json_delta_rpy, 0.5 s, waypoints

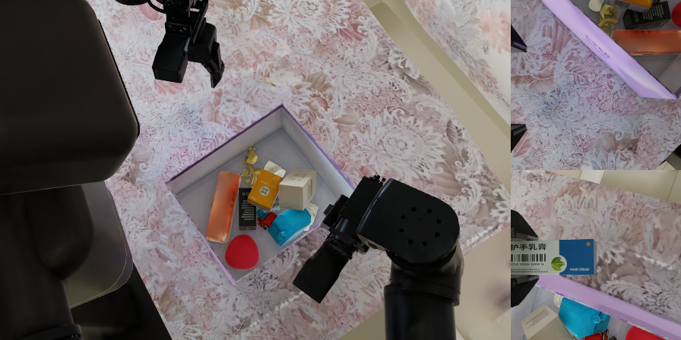R 384 -130 176, 14 6 -99, -50 87 -1, 32. L 246 258 181, -10 -14 -98, -82 57 0, 70. Camera 173 -221 955, 13 31 -94, 92 -39 0

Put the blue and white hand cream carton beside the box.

{"right": {"position": {"x": 7.7, "y": -29.6, "z": -117.8}, "rotation": {"roll": 0.6, "pitch": 1.4, "yaw": -14.3}, "grip": 0.00}, "left": {"position": {"x": 0.0, "y": 0.0, "z": 0.2}}}
